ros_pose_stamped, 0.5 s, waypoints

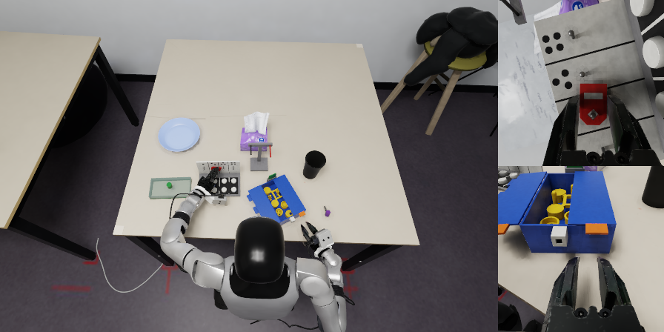R 205 -181 41, 86 42 -27, 44 -90 0, 18. L 419 168 64, 89 -43 -14, -3 26 -96, 25. Camera -117 40 1077, 48 0 -87, 2 -100 1
right_pose: {position: {x: 0.2054, y: -0.1813, z: 0.0410}, orientation: {x: -0.777, y: -0.181, z: -0.587, w: 0.134}}
right_gripper: {position: 0.0177}
left_pose: {position: {x: 0.4187, y: 0.1679, z: 0.0639}, orientation: {x: -0.326, y: 0.682, z: -0.512, w: 0.409}}
left_gripper: {position: 0.0249}

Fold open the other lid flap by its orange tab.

right_pose: {position: {x: 0.2156, y: -0.1912, z: 0.0401}, orientation: {x: -0.777, y: -0.173, z: -0.590, w: 0.132}}
right_gripper: {position: 0.0174}
left_pose: {position: {x: 0.4187, y: 0.1680, z: 0.0636}, orientation: {x: -0.326, y: 0.682, z: -0.512, w: 0.409}}
left_gripper: {position: 0.0000}
